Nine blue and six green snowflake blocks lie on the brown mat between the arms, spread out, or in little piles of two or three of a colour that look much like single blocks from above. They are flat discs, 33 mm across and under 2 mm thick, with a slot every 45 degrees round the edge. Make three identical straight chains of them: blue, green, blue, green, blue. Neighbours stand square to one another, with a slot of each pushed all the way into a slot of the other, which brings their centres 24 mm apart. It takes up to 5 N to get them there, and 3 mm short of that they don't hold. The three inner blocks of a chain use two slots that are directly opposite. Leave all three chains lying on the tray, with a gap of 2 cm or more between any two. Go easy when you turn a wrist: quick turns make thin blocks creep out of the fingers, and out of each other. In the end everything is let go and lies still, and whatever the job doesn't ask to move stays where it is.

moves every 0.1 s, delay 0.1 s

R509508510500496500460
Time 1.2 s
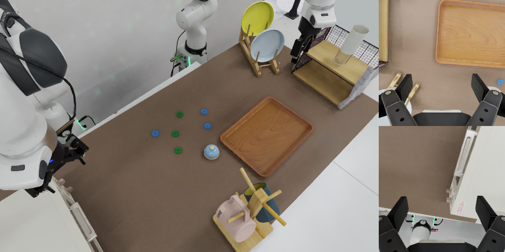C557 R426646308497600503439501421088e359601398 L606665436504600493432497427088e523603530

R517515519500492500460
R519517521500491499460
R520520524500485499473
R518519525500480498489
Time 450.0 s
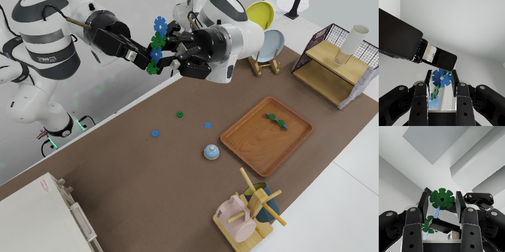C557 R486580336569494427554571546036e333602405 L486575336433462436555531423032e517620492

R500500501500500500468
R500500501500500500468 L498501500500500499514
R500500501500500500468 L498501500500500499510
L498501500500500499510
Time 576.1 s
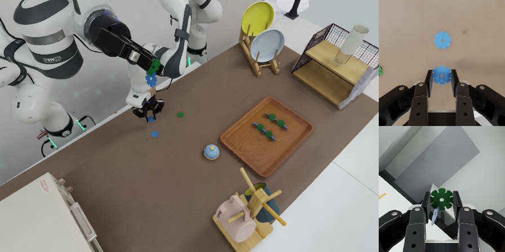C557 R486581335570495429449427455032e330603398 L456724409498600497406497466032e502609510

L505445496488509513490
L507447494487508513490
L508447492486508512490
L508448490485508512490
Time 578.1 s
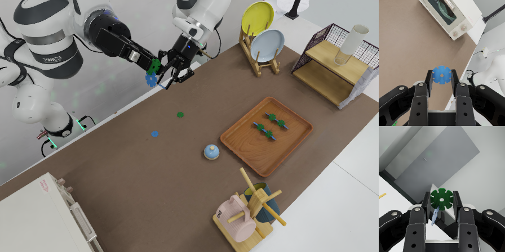C557 R486581335570495429449427455032e330603398 L478652391443563448419445522032e508600543

L513446477482505509490
L513446477481505509490
L514447476481504508490
L514448475481504508490
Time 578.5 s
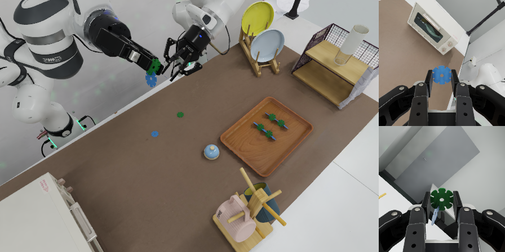C557 R486581335570495429449427455032e330603398 L484638387436549441425443535032e510600543

L515448474481504508490
L515449472481504508490
L517450470481503508490
L517451468481502507490
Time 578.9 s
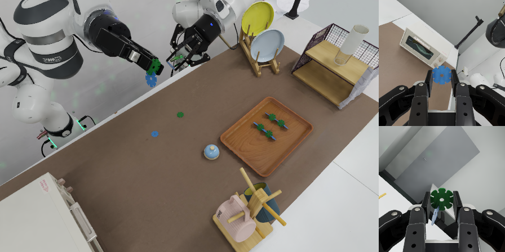C557 R486581335570495429449427455032e330603398 L488624384430533436431444547032e511600542

L518451468481502507490
L519451468481502507490
L520451468481501507490
L521451468480500507490
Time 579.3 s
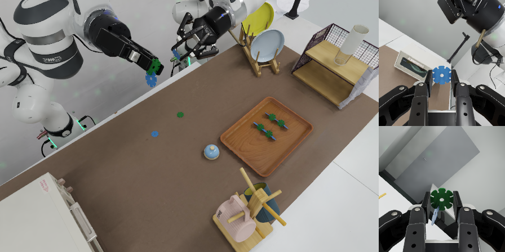C557 R486581335570495429449427455032e330603398 L493610380427516434437448557032e513601538

L521451468480500507490
L521451469480500507490
L521451467481499507490
L520451466481499507490
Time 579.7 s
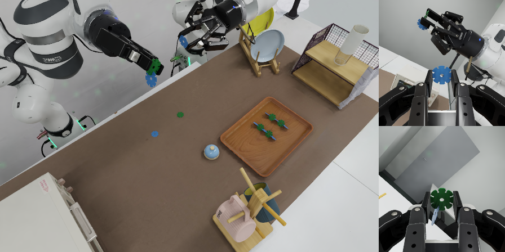C557 R486581335570495429449427455032e330603398 L498596375426498433441454566032e514601533

L517452463481498507490
L514453461480498507490
L509456457480498507490
L504458454481498507490
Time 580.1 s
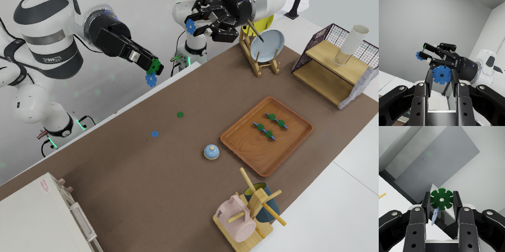C557 R486581335570495429449427455032e330603398 L502582369428481434443461573032e515603525

L496464450481497507490
L488468447481497507490
L489479457486497505490
L486487458490497504490
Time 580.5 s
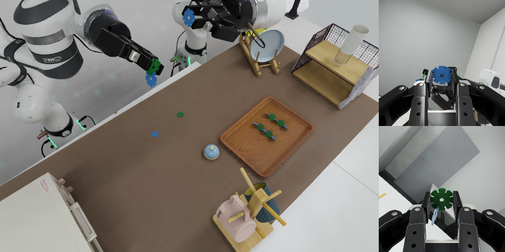C557 R486581335570495429449427455032e330603398 L500572359430465438445470578032e516607515

L486491461493497503490
L485491463494496503490
L489492469496496502490
L491494471497497502490
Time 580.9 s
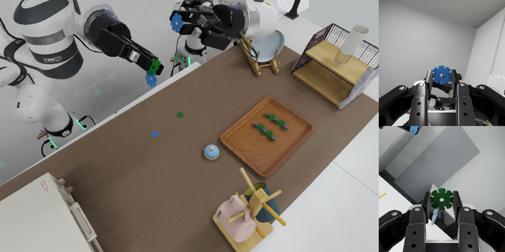C557 R486581335570495429449427455032e330603398 L495571352431461439445473579032e515610507

L493496474497497502490
L494497475497497502490
L495498476498497502490
L495498477498497502490
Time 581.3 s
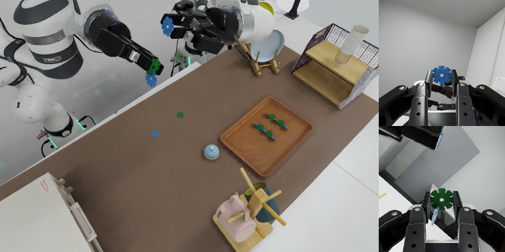C557 R486581335570495429449427455032e330603398 L491570348431460440445474580032e515613503

L498498480498497502490
L498498481498497502490
L498499481498497502490
L497499480499497502490
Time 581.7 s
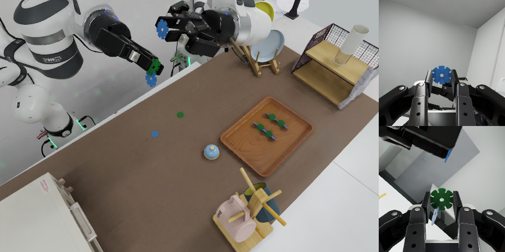C557 R486581335570495429449427455032e330603398 L489569346431460440445475580032e514614500

L498499481499498502490
L500500483499498502490
L502500485499498502490
L504500487499498502490
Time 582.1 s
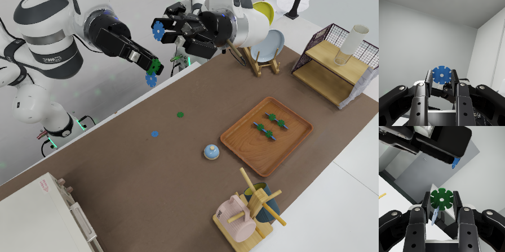C557 R486581335570495429449427455032e330603398 L488569344431460440445475580032e514615498

L504500488499498502490
L504500488499498502490
L503500489499498502490
L502499492
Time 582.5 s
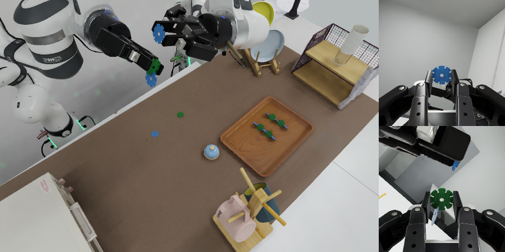C557 R486581335570495429449427455032e330603398 L488570342432459439444475579032e514616497

L502498496
L502497499
L502498501
L502499502
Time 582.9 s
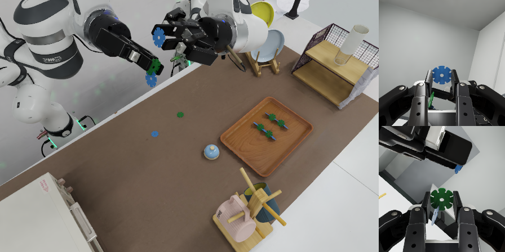C557 R486581335570495429449427455032e330603398 L488569340433458439444474579032e514618495

L501500502
L500501502
L500501502
L499501502
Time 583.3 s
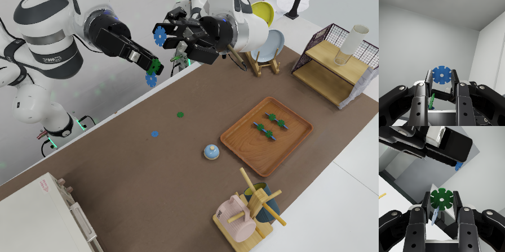C557 R486581335570495429449427455032e330603398 L489569340433458439444475579032e514618495

L500501502
L500501502
L500501502
L500501502
L500501502
L499503501
L498505499502500501490
L497507498
L497508498502501501490
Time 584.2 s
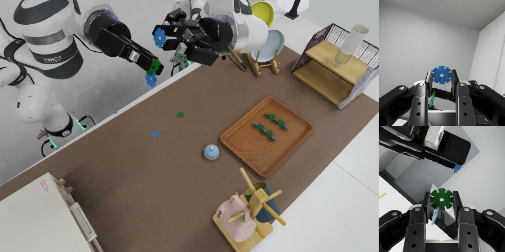C557 R486581335570495429449427455032e330603398 L488570340433458439444475579032e514618495

L498507497
L498505498502500501490
L499504497
L498504497
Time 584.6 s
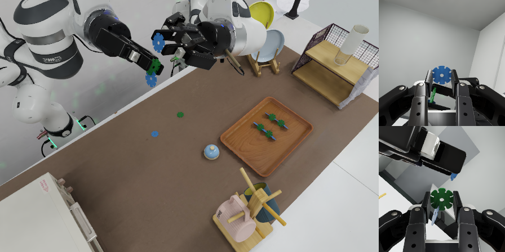C557 R486581335570495429449427455032e330603398 L488572340433458438444473579032e514618495

L499503498
L499502498
L500501498
hold
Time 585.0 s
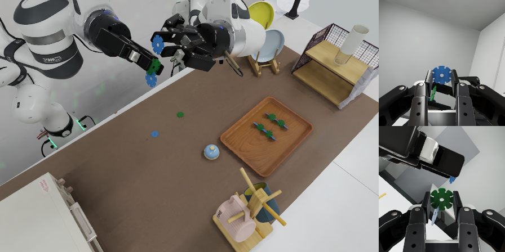C557 R486581335570495429449427455032e330603398 L488573339433458438444472578032e514618495

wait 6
L498501499
L498502498
L498502498
L499502498
L499502498
L499502498
L499502498
hold
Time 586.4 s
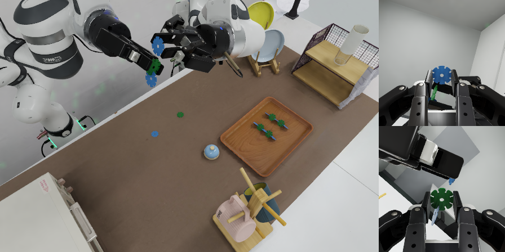C557 R486581335570495429449427455032e330603398 L487573339434458438444472578032e514618494

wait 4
L500500500
L499501499
hold
hold
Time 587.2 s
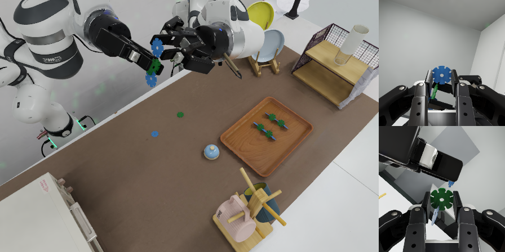C557 R486581335570495429449427455032e330603398 L487574339434459438444472578032e514618494

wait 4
L500501499
L500502499
L500502499
hold
hold
hold
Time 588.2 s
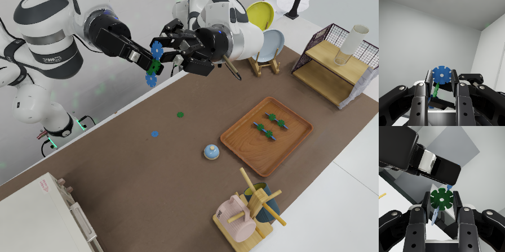C557 R486581335570495429449427455032e330603398 L487575338434459438444472578032e513619494

hold
L499501500
L499502500
L499504499
L499504499
L499504500
L499503500
L499503500
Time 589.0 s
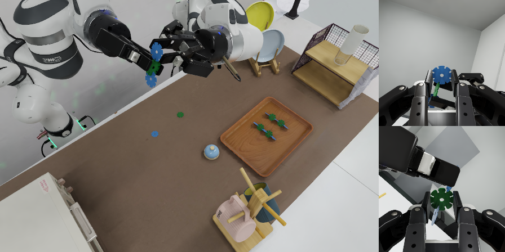C557 R486581335570495429449426455032e330603398 L487575338434458438444472578032e513619494

L499503500
L499503500
L499503500
L499502501
L499502501
L499502501
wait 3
L500503500
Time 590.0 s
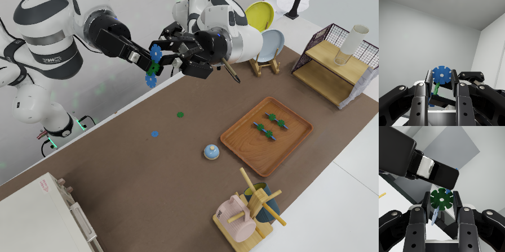C557 R486581335570495429449426455032e330603398 L486576337434458438444472578032e513619493

L499507498
L499507498
R500500501501500498490 L498509497
R500499501502500497490 L498511496
R500499502499500500490 L498510496
R500498502496500503490 L498509496
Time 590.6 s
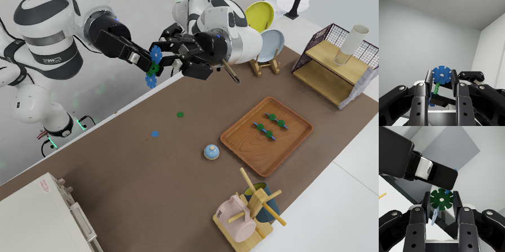C557 R486582335570495429449427454032e330603398 L486577337434458438444472578032e513619493

R500498502497500502490 L498508497
R500498502499500500490 L498507497
R500498502 L499503498
R500498502 L500500500
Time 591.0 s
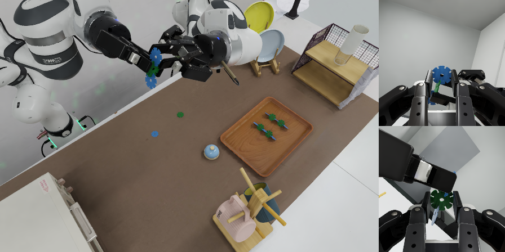C557 R486582335570495429449426455032e330603398 L486578337434458438444472578032e513619493

R500498502 L500498501
R500498502 L500497501
R500498502 L500497501
R500498502 L500497501
R500498502 L500497501
R500498502 L500497501
R500498502 L500497501
R500498502 L500498501
R500499501 L500498501
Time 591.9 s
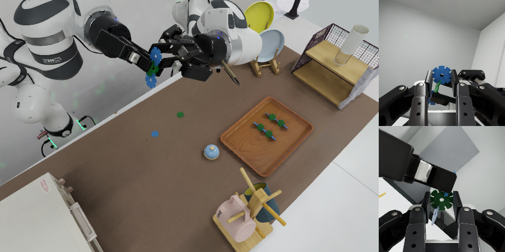C557 R486581335570495429449426455032e330603398 L486577337434458438444473578032e513619493

hold
hold
hold
L500500500502501500514
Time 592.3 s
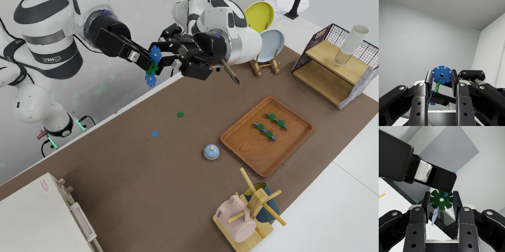C557 R486581335570494429449427456032e330603398 L486577337434458438444473578032e513619493

L500500500501501500511
L501501500501501499511
hold
R498503494
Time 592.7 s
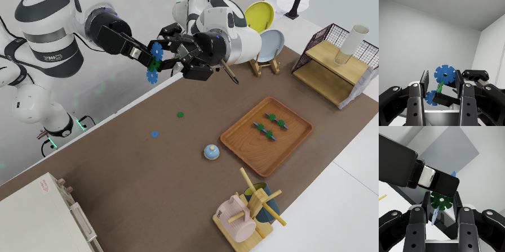C557 R486581337571494430449426455032e330603398 L486577337434458438445471578043e513619493

R498503493 L501500500
R498503493 L500499499
R498502494 L498498498
R499502496 L498498498
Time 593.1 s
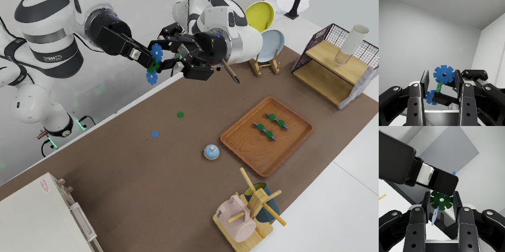C557 R486581336570494429449426455032e330603398 L486577337433459438445471578043e514619493

R499501498 L498498498
L498499497
L498500497
L498501497
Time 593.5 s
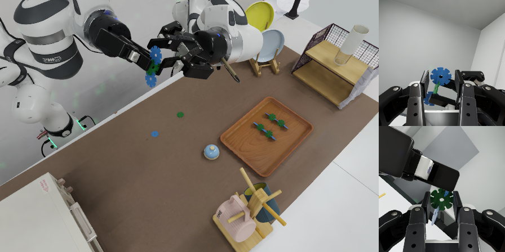C557 R486581335570494429449426456032e330603398 L486576338433459438445472578043e514619493

L498501497
L498501497
L498501497
L499500497
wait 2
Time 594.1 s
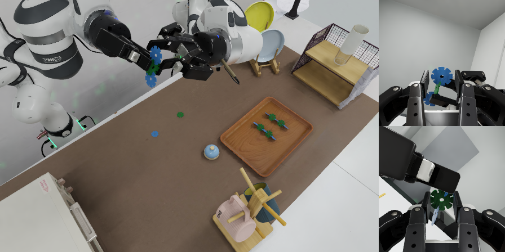C557 R486581335570494429449426456032e330603398 L486576337433459438445472579043e514620493

hold
hold
L499500501500500500460
L499501501500500500460
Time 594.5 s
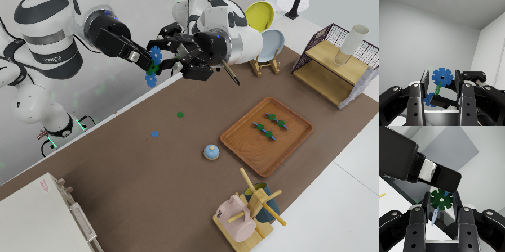C557 R486581335570494429449426456032e330603398 L486576337433459438445472579042e514620492

L499501501500500500460
L500501501500499500469
R500500501500500500514 L500501501500499500469
R501500501500500500509 L500501501500499500469
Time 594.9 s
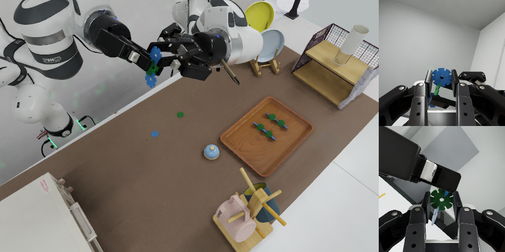C557 R486581335570494429449427455032e330603398 L486576337433459438445472579032e514620492

R500500501500500500509
hold
hold
hold
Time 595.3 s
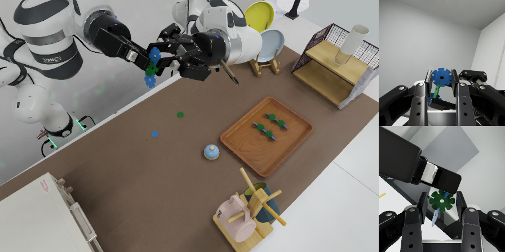C557 R486581335570494429449427455041e330603398 L485576336433459438445472578032e513620492

R490501512500500502500 L501500502
R480503522500500503500 L501500502
R469505531500501505500 L501500502
R468505524501502504500 L501499502
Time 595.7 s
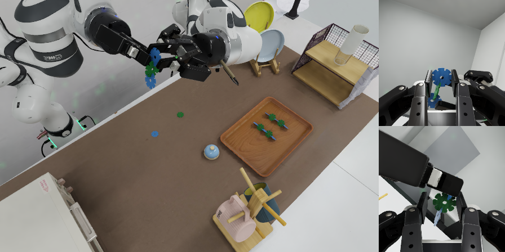C557 R485581339571495430450426455041e328604398 L485577336433459438445472578032e513620492

R467513527501503509500 L501498502
R469521528501503513500 L501498502
R469527530501504516500 L501499501
R475522522501503512500
